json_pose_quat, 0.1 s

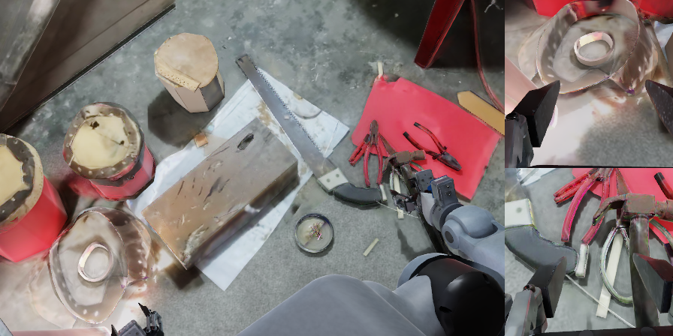R 203 -515 110, 56 -15 -81, -26 -96 -1, 61. L 318 216 192, 79 8 -61, 10 -100 0, 72. Camera 88 35 1452, 27 -19 -95, -57 -82 0
{"right": {"position": [0.203, -0.515, 0.110], "rotation": [0.036, 0.944, -0.128, 0.302], "gripper": 0.061}, "left": {"position": [0.318, 0.216, 0.192], "rotation": [0.021, -0.897, -0.043, -0.440], "gripper": 0.072}}

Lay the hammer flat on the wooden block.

{"right": {"position": [0.183, -0.529, 0.105], "rotation": [0.038, 0.945, -0.128, 0.297]}, "left": {"position": [0.308, 0.212, 0.196], "rotation": [0.020, -0.895, -0.039, -0.444], "gripper": 0.075}}
